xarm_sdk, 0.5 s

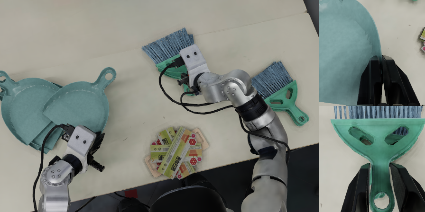R 395 -115 71, 57 16 -81, 24 -97 -2, 24. L 274 146 105, 56 -59 -58, -72 -70 2, 4. Camera 88 38 937, 26 -6 -96, -23 -97 0
right.set_servo_cartesian([394.8, -115.2, 71.2, -178.8, -36.1, 13.4])
right.set_gripper_position(252)
left.set_servo_cartesian([273.7, 145.6, 105.3, 177.9, -54.8, -44.1])
left.set_gripper_position(38)

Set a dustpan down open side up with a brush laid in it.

right.set_servo_cartesian([386.2, -96.9, 68.7, -180.1, -36.6, 26.5])
right.set_gripper_position(92)
left.set_servo_cartesian([209.3, 130.3, 89.4, 179.0, -53.8, -56.5])
left.set_gripper_position(0)
